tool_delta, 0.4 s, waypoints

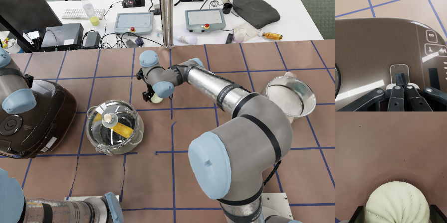R -95 788 443, -1 100 -1, 73 1 68, 88. L -648 580 352, -48 87 13, 27 0 96, 0. Camera 803, -3 91 40, 100 4 0

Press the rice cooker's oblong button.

R500500500500500500500 L497501514500500499499
